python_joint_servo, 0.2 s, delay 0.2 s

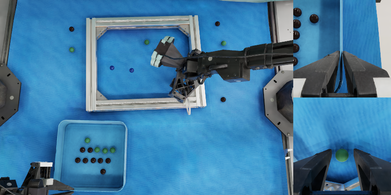R joints -8 12 35 -6 33 24, 68 -112 16, 9 16 -98, 89 -45 1, 28. L joints -65 8 44 -104 -44 54, -258 193 62, 0 -73 -68, -100 0 0, 3. Camera -159 11 791, 21 -3 -98, 2 -100 3
right.servo_j([-0.148, 0.212, 0.609, -0.111, 0.579, 0.413])
right.gripper.move(0.028)
left.servo_j([-1.128, 0.142, 0.773, -1.816, -0.765, 0.939])
left.gripper.move(0.003)

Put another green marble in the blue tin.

right.servo_j([-0.147, 0.213, 0.607, -0.113, 0.579, 0.421])
right.gripper.move(0.003)
left.gripper.move(0.000)
